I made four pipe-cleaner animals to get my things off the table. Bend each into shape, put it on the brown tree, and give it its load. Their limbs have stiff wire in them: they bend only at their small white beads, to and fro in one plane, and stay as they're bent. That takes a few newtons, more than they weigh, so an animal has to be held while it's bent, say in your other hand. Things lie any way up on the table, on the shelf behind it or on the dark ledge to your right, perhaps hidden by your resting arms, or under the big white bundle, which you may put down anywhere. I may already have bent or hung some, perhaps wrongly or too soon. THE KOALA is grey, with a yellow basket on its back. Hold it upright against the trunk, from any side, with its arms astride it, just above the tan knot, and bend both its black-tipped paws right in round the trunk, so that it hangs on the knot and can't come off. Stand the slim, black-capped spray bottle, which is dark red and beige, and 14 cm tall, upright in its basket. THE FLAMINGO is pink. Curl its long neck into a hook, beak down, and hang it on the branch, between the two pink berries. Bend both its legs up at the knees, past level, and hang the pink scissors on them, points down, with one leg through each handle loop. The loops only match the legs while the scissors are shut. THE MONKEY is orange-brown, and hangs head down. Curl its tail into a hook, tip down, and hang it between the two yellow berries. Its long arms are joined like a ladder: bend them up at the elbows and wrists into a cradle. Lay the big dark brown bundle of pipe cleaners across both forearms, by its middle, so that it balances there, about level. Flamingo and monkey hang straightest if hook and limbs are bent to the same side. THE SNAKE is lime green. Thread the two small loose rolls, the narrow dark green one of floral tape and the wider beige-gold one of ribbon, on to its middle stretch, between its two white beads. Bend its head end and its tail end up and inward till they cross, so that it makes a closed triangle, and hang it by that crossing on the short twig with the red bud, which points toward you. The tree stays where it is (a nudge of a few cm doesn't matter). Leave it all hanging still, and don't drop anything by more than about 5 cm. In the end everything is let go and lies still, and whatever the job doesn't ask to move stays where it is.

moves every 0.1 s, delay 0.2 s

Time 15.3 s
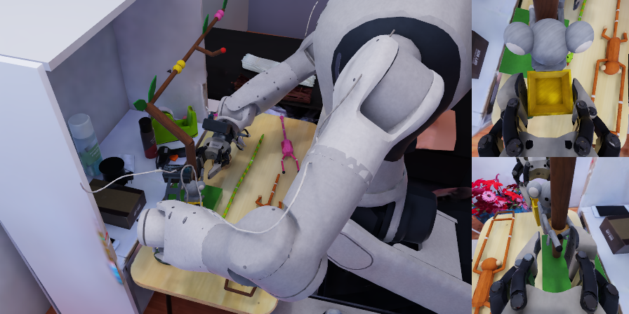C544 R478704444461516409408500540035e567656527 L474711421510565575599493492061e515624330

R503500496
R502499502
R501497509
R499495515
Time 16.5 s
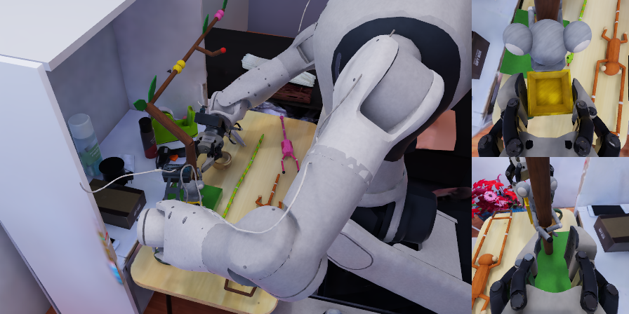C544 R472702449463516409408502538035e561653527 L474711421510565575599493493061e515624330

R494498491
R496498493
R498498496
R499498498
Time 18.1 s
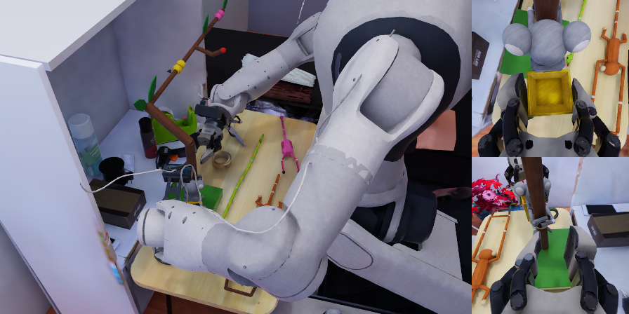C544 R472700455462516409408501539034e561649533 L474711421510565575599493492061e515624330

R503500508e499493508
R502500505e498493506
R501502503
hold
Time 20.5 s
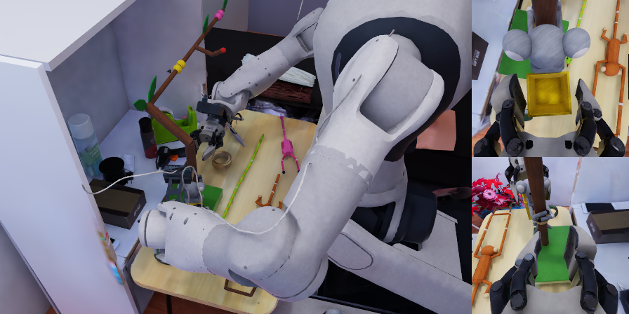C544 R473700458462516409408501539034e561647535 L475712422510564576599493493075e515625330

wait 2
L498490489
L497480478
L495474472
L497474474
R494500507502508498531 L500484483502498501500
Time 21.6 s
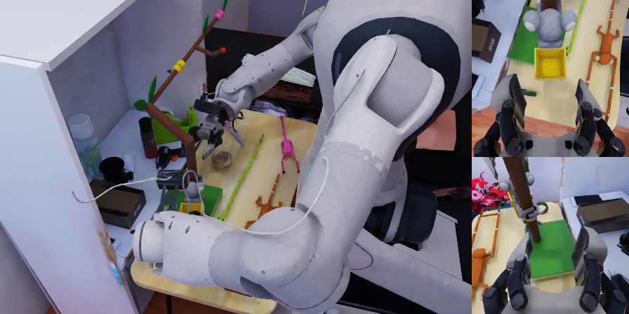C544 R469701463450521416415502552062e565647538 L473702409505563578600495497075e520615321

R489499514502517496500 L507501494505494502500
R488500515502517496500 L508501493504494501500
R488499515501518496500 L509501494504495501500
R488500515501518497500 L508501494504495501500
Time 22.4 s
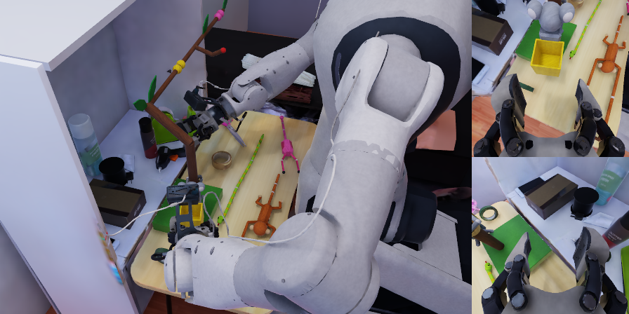C544 R458702479417534456454503589065e575650540 L477702404489552585599499514075e526611316

R488500513500518498500 L508502492504495500500
R487500514500518499500 L508502494505494500500
R487500514500518500500 L508502494505494501500
R488502516501518500500 L509503493505495501500
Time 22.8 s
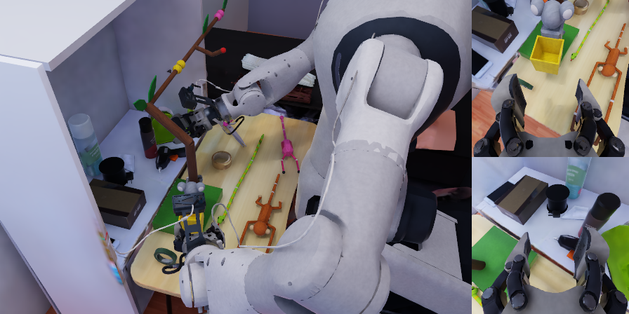C544 R452702486409536481480502598065e575653536 L479703401481546587598500522075e528610315

R488502516501518499500 L508502493505495500500
R493502507500511499500 L505503495502497500500
R493501506500509500500 L505502497502498500500
R492502511500511500500 L504500496503497500500
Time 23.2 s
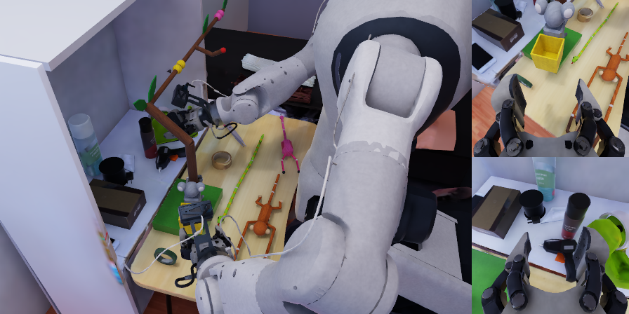C544 R448702493407536505505500600065e572657530 L481703398473540588596500529075e530611314

R491500509500511501500e495510479 L505502496503497500500
R495500504500507501500e499508484 L504502498
R498503504499506500500 L503502499502498500500
R497503506500506500500 L503501499502498500500
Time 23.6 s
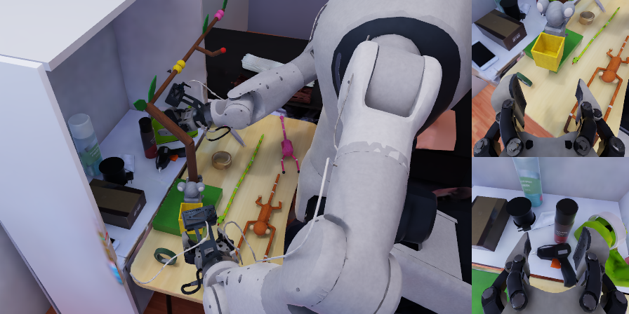C544 R445702497408535518519499598065e569659524 L482703397470537588595500532075e531611314

R495501505500506500500 L504502499502498500500
R496500504500506500500 L503501499
R495499505500506501500e498506484 L504501499502499499500
R495499505500506501500e499507482 L503501499502498500500
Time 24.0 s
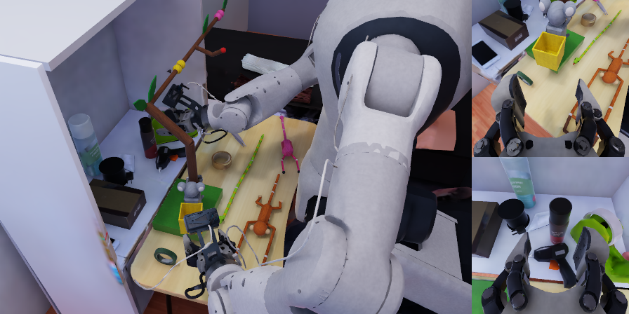C544 R444703499410535526527499596065e568660520 L482703396467534588594500535075e532611314

R498503503499504499500 L503501500
R500503501 L503501502
L502500502
L502500502
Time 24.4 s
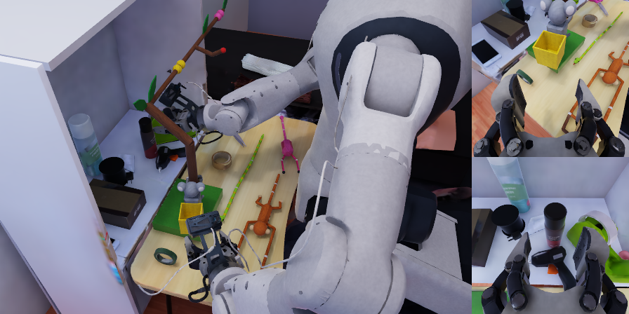C544 R442703501412534532533498594065e567662515 L483704395465533588593500537075e532612314

L501500502
L501500502
hold
hold
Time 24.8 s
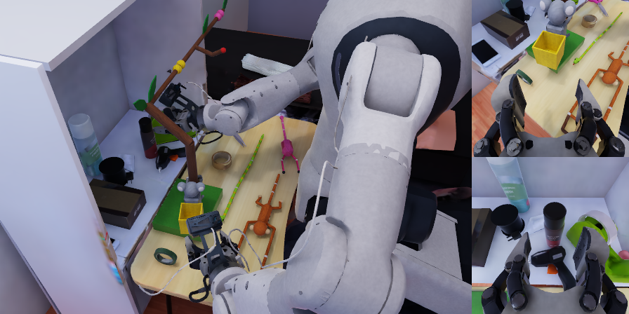C544 R442703501412534532533498594065e567662515 L483704395465533588593500537075e532612314

hold
R489505504499501499500
R480508507
R478506510499501499500
R482505509
R489502506
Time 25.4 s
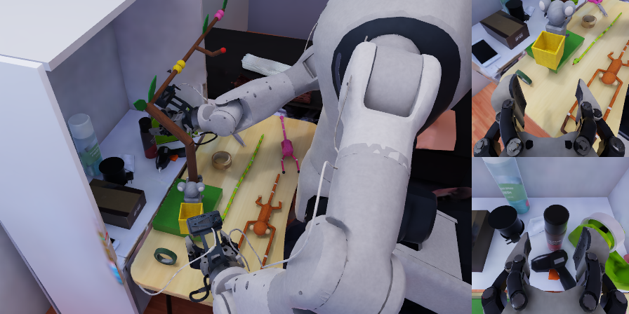C544 R437705502412536531534499594065e564661513 L483704395465533588593500537075e532612314

R491502504
R491503504e494500490
R491502504e494499490
R493503504
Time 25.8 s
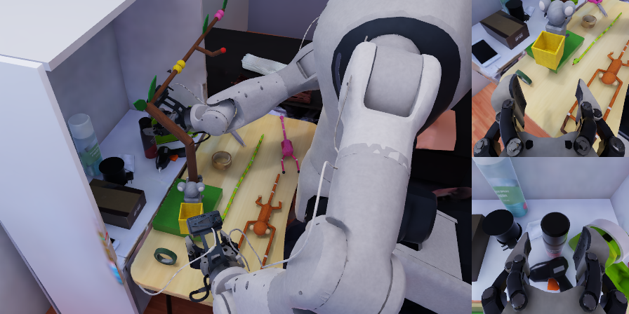C544 R433707504412537532534499594065e560660510 L483704396466533588593500537075e532612314

R493502504
R493501503
R493501503
R494501503
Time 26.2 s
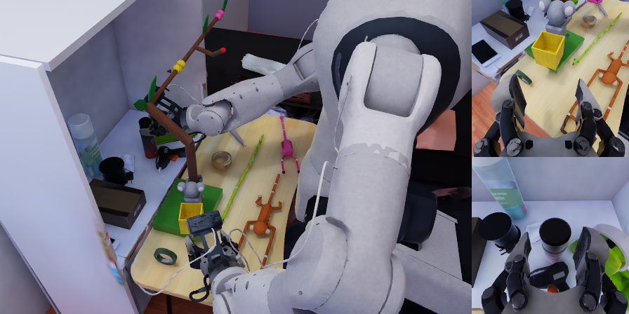C544 R430708505413537532534499594065e557659507 L483704396466533588593500537075e532612314

R496499502500500500460
R498499501500500499460
R499499500500500500460
R499498500500500500460
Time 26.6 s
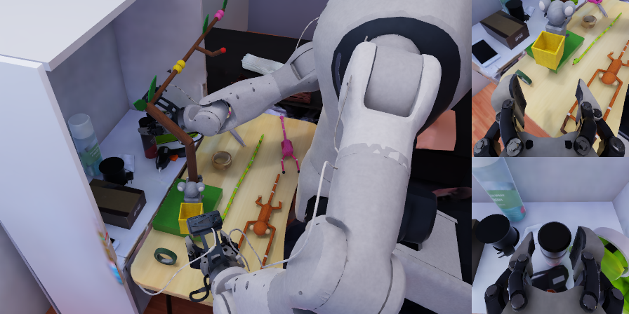C544 R428709506413537532534499594048e556659507 L483704396466533588593500537075e532612314

R500499500500500500460
R499498499500500500460
R500499500
hold
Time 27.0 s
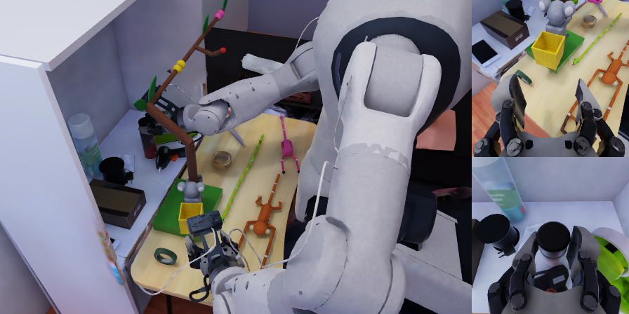C544 R428709506413538532534499594043e556658507 L483704396466533588593500537075e532612314

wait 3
R500481500
R501462500
R505458494504497505490
R512466489508494509490
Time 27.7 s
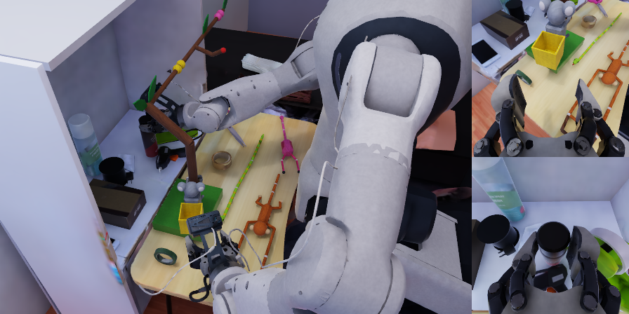C544 R429705506414539532535499594043e557659509 L483704396466533588593500537075e532612314

R525487484511491509490
R531496482512490510490
R522503487507494505490e525511499
R521501486507494504490e524510499
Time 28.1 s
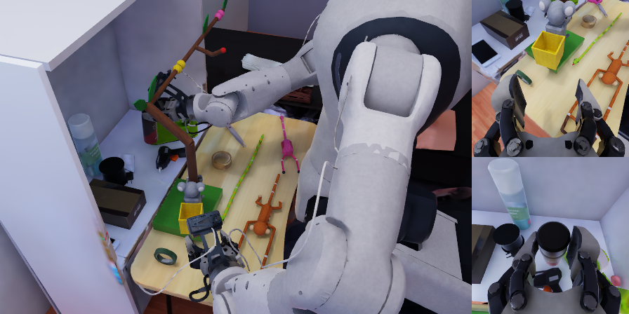C544 R435693503407524528527491596042e564660516 L483704396466533588593500537075e532612314

R526493485508493507490
R524498487507493506490
R524497485506493504490
R528493483507491505490
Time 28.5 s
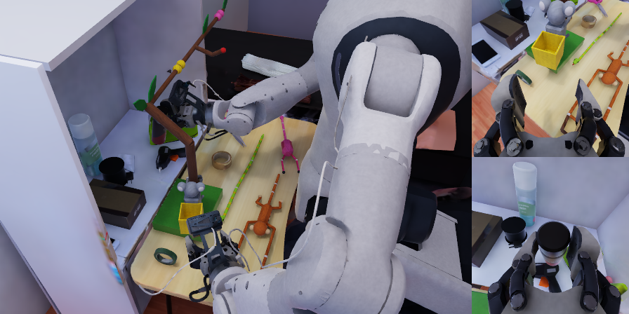C544 R444692497403513521519482596042e574663518 L483704396466533588593500537075e532612314

R528494482506491505490e526502508
R528495481504491502490e526501507
R529492481501492501490
R530491481501491501490
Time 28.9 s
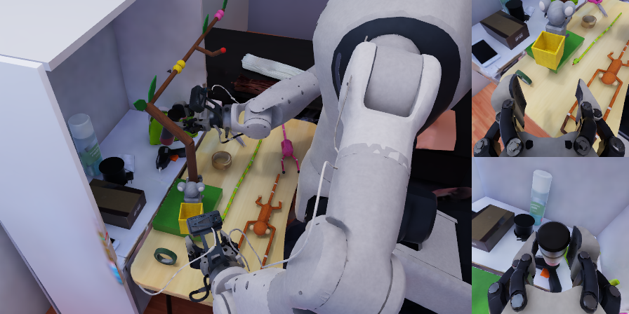C544 R454689490401505510509474596042e583663523 L483704396466533588593500537075e532612314

R520495486501493500490
R520494485498493499490
R524490481495492497490
R530490476494490496490
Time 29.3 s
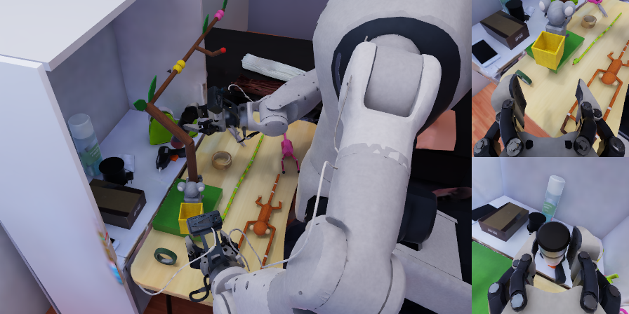C544 R464686484400505500499473596042e590661528 L483704396466533588593500537075e532612314

R518493485497494498490
R517493485496494498490
R522489481494491497490
R527487477493490496490
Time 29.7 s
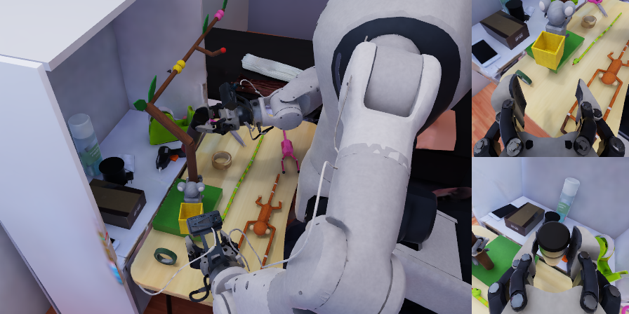C544 R473683477401508489487479597042e596658532 L483704396466533588593500537075e532612314

R526486476493490497490e517493507
R525484474493489498490e516493506
R524484477493489498490
R514490487496494499490
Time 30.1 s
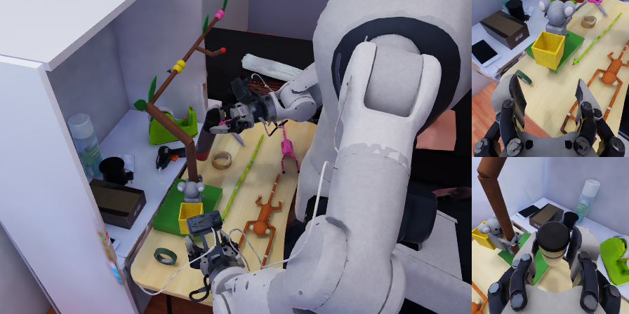C544 R483678467404511474473489596042e601655536 L483704396466533588593500537075e532612314

R513489486498494500490
R517485479497490499490
R521482473496488499490
R513488484497493500490
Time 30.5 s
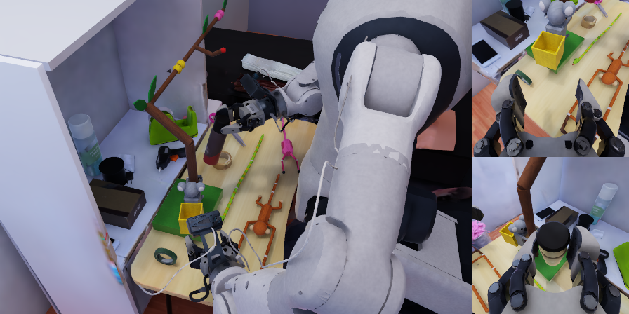C544 R490673460408511462461496592042e604653539 L483704396466533588593500537075e532612314

R515483477497490500490
R521475465497484500490
R519467455497481500490
R513467453499482499490
